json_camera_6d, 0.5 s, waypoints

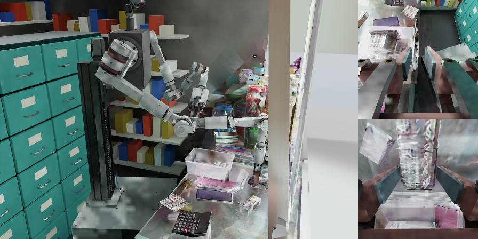R 377 285 1485, 3 92 40, -41 38 -83, 60. L 77 8 1672, -24 91 -34, -93 -12 33, 23. Base. Camera 811, 0 -94 -34
{"right": {"position": [0.377, 0.285, 1.485], "rotation": [0.913, 0.142, -0.382, -0.407, 0.377, -0.832], "gripper": 0.060}, "left": {"position": [0.077, 0.008, 1.672], "rotation": [-0.261, -0.393, -0.881, -0.935, -0.124, 0.333], "gripper": 0.023}, "base": [0.000, 0.000, 0.000]}

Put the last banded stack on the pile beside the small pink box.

{"right": {"position": [0.379, 0.166, 1.442], "rotation": [0.917, 0.132, -0.377, -0.398, 0.377, -0.836], "gripper": 0.061}, "left": {"position": [0.077, 0.007, 1.672], "rotation": [-0.260, -0.394, -0.882, -0.935, -0.124, 0.332], "gripper": 0.024}, "base": [0.000, 0.000, 0.000]}
